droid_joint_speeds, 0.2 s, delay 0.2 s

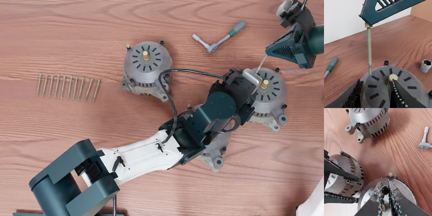R joints -8 115 111 -87 -52 -67, 392 -179 244, 12 77 -62, 87 -38 -30, 8. L joints -55 100 55 30 -13 -4, 334 -137 197, 75 -61 -27, -64 -77 -1, 24. Camera -3 1 921, 35 8 -93, 5 -100 -7

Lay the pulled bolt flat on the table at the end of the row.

[0.05, -0.02, -0.10, 0.04, -0.12, 0.22, 0.96, 0.02, -0.01, -0.18, 0.39, 0.02, 0.08, 0.75]
